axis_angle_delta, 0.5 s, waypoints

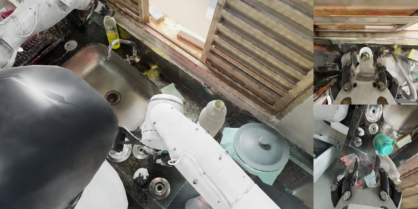R 248 -60 459, -7 12 -99, 85 53 0, 48. L 591 476 376, 58 2 -81, 3 -100 0, 44. Camera 125 -183 1179, 31 26 -92, 64 -77 0

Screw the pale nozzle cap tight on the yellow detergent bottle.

right gripper: 4.8
left position: -0.2 0.1 -1.3; rotation: 0.02 -1.00 0.00 8.6; gripper: 7.9
